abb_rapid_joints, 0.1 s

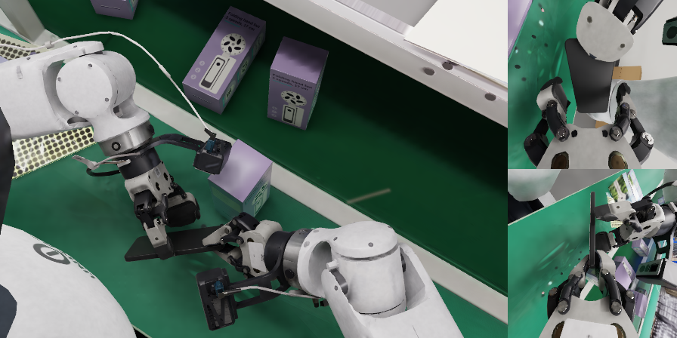R joints -26 -23 12 -121 -103 -45 -30, 254 -66 200, -20 78 -59, 56 58 59, 9. L joints 56 -59 -44 -105 -6 -7 -79, 229 -16 187, -43 -74 -52, -58 -22 78, 90. Camera 162 -191 963, 27 17 -95, 53 -85 0
T_ROB_R: MoveAbsJ [-26.1,-23.0,11.6,-120.5,-102.9,-44.9,-29.9], vmax, fine, tool0;
T_ROB_R: g_MoveTo 9.0;
T_ROB_L: MoveAbsJ [55.6,-58.6,-43.5,-105.5,-5.6,-7.4,-79.4], vmax, fine, tool0;
T_ROB_L: g_MoveTo 89.8;

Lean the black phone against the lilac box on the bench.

T_ROB_R: g_MoveTo 0.0;
T_ROB_L: MoveAbsJ [55.1,-58.3,-44.2,-105.3,-6.6,-7.5,-80.2], vmax, fine, tool0;
